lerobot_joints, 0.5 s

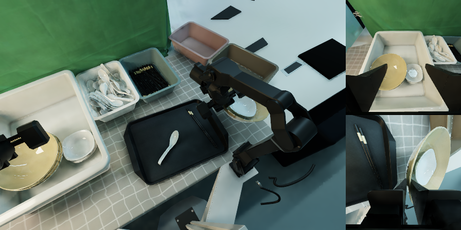R joints 7 82 68 -84 23 15, 212 -345 147, -6 -40 -91, -9 -91 41, 3. L joints 1 71 82 -51 1 -1, 347 306 304, 76 -1 -65, 1 -100 2, 86. Camera -27 27 745, 44 -25 -86, -49 -87 0
{"right_j1.pos": 7.5, "right_j2.pos": 81.6, "right_j3.pos": 68.0, "right_j4.pos": -83.5, "right_j5.pos": 22.9, "right_j6.pos": 15.2, "right_grip.pos": 4, "left_j1.pos": 0.7, "left_j2.pos": 71.3, "left_j3.pos": 81.8, "left_j4.pos": -51.0, "left_j5.pos": 0.8, "left_j6.pos": -0.7, "left_grip.pos": 100}

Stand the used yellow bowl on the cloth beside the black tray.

{"right_j1.pos": -2.4, "right_j2.pos": 87.4, "right_j3.pos": 70.2, "right_j4.pos": -86.3, "right_j5.pos": 23.6, "right_j6.pos": 28.6, "right_grip.pos": 0, "left_j1.pos": 0.7, "left_j2.pos": 71.3, "left_j3.pos": 81.8, "left_j4.pos": -51.0, "left_j5.pos": 0.8, "left_j6.pos": -0.7, "left_grip.pos": 100}
